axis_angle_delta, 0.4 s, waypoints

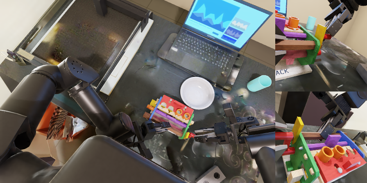R 315 -210 115, -50 70 -51, 72 1 -70, 32. L 283 -71 90, 62 -70 -35, -49 0 -87, 20. Camera 166 16 899, 24 13 -96, 49 -87 0

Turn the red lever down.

right position: -0.7 0.8 -0.6; rotation: 0.09 -0.25 0.97 0.7; gripper: 2.7
left position: 0.0 0.0 0.0; rotation: 0.61 0.76 0.23 0.5; gripper: 0.0
